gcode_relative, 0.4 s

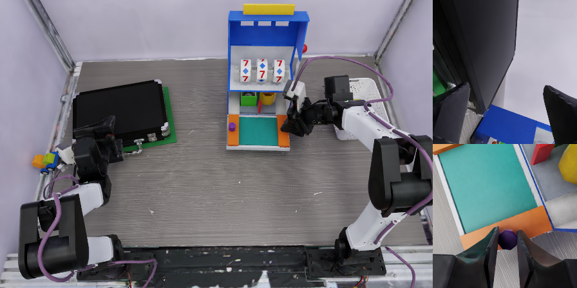R 379 -175 111, 34 75 -57, 90 -43 -2, 20. L 365 333 122, 91 18 -37, 36 7 93, 84. Camera -168 15 970, 49 1 -87, -1 -100 -2

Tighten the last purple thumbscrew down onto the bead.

T1 G91 G1 X1.3 Y-4.0 Z0.5 A0.0 B0.1 C-15.7 S13.0
T2 G91 G1 X0.0 Y0.0 Z0.0 A0.0 B0.0 C0.0 S85.4
